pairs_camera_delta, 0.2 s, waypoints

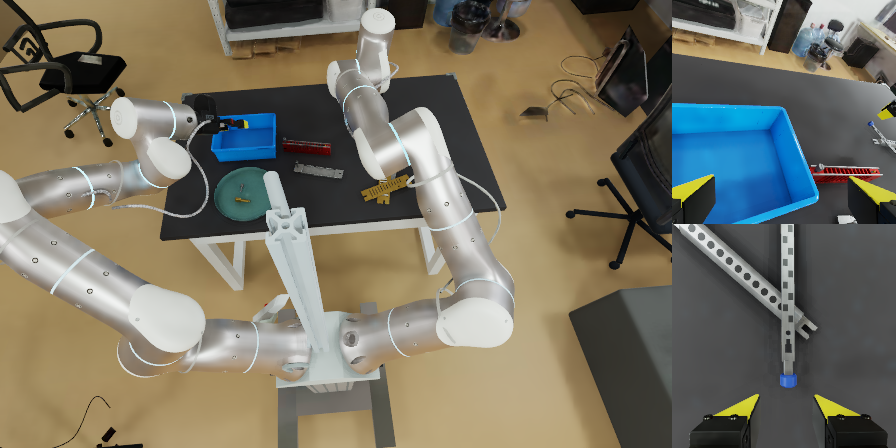R 93 -438 1324, -6 37 93, -86 45 -24, 34. L -342 -324 1157, 47 -19 86, 88 4 -47, 85. Camera 1036, -2 -48 -88

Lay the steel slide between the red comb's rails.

R: position x=+1 y=+8 z=+16 rotation rx=+0.0 ry=+0.0 rz=-0.1 grip=-1
